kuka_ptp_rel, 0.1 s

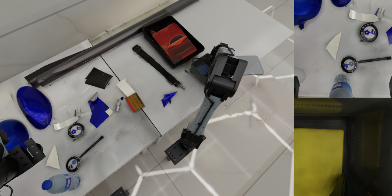R joints -60 120 86 -55 23 27, 137 -602 24, -34 -21 -92, -93 -2 35, 0. L joints 13 77 98 -85 6 11, 271 275 300, 45 0 -89, 1 -100 0, 98. Camera 9 0 810, 35 -26 -90, -60 -80 0

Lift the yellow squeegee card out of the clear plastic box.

R: PTP_REL {A1 0.10, A2 0.02, A3 0.10, A4 -0.12, A5 0.00, A6 0.14}
